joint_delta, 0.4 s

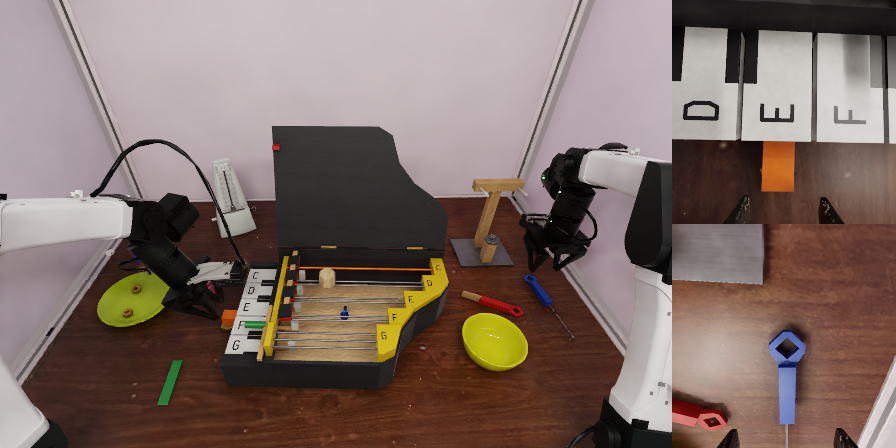R joints -9 120 99 -73 0 -13, 382 -467 72, -6 0 -100, 6 -100 0, 53. L joints -19 98 67 -52 28 72, 282 222 77, -7 -48 -87, -100 5 5, 40. Camera -163 -8 630, 78 -1 -62, -2 -100 -1

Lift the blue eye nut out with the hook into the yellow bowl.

R500500500500500500501 L514475504492503511501
